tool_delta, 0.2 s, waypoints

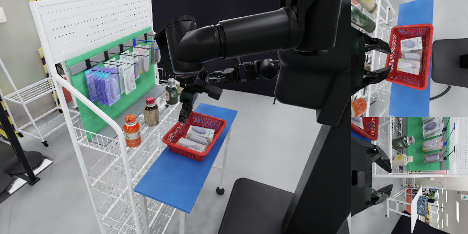R 179 530 1239, -86 30 41, 42 0 91, 56. L 43 591 891, -12 99 11, -39 5 -92, 45. Camera 618, 0 54 84, 100 0 0

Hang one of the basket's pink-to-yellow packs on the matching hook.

R500500500500500500499 L503501506495501500499
